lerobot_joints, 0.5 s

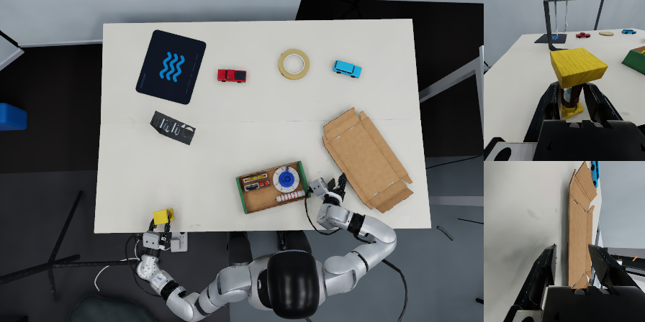R joints -43 -64 62 -29 78 59 -80, 278 -229 47, 75 -40 -52, 31 -49 81, 48. L joints 28 44 35 23 -48 -16 -59, 169 382 75, 94 -23 -26, -23 -97 0, 33. Camera 224 109 1222, 11 0 -99, -4 -100 0
{"right_j1.pos": -43.3, "right_j2.pos": -63.8, "right_j3.pos": 61.9, "right_j4.pos": -29.3, "right_j5.pos": 78.2, "right_j6.pos": 58.9, "right_j7.pos": -79.8, "right_grip.pos": 60, "left_j1.pos": 27.7, "left_j2.pos": 43.7, "left_j3.pos": 34.6, "left_j4.pos": 22.6, "left_j5.pos": -47.8, "left_j6.pos": -16.0, "left_j7.pos": -59.1, "left_grip.pos": 41}

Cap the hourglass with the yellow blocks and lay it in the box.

{"right_j1.pos": -43.1, "right_j2.pos": -64.1, "right_j3.pos": 61.3, "right_j4.pos": -29.2, "right_j5.pos": 78.0, "right_j6.pos": 58.5, "right_j7.pos": -79.6, "right_grip.pos": 60, "left_j1.pos": 27.6, "left_j2.pos": 43.1, "left_j3.pos": 34.2, "left_j4.pos": 22.2, "left_j5.pos": -47.7, "left_j6.pos": -15.8, "left_j7.pos": -58.1, "left_grip.pos": 0}
